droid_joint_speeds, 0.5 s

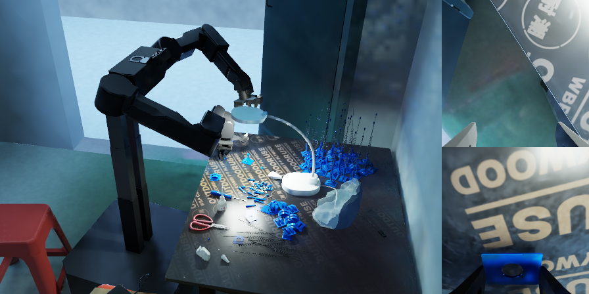R joints -66 -8 103 -89 -99 -74 64, 303 109 21, -12 -7 -99, 42 -91 1, 40. L joints 44 -79 -72 110 75 7 -52, 338 385 73, 25 -11 -96, -42 -91 0, 59. Camera 880 -1461 1204, -29 77 -56, 94 35 0

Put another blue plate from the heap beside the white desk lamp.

[0.01, 0.00, 0.00, 0.00, 0.01, 0.00, -0.01, 0.63, 0.00, 0.00, 0.00, 0.00, 0.00, 0.00, 0.00, 0.40]
